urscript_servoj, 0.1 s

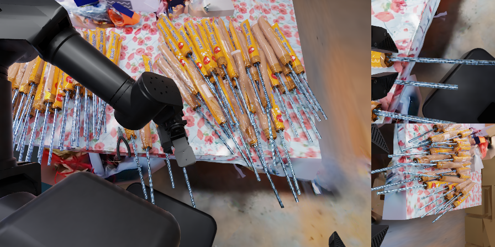R joints 26 -20 -76 -153 0 74 96, 261 -452 239, 74 31 -59, 38 -93 -1, 108. L joints 60 156 56 -128 39 39 -46, 307 36 78, 1 -3 -100, -67 74 -3, 34. Camera 147 -73 753, 36 16 -92, 41 -91 0
servoj([0.4606, -0.3567, -1.3340, -2.6770, -0.0003, 1.2912, 1.6791]) # right
rq_move(0) # right
servoj([1.0418, 2.7223, 0.9765, -2.2402, 0.6791, 0.6836, -0.8051]) # left
rq_move(175) # left

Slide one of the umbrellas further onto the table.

servoj([1.0718, 2.8116, 0.9859, -2.1801, 0.6587, 0.6688, -0.8385]) # left
rq_move(178) # left
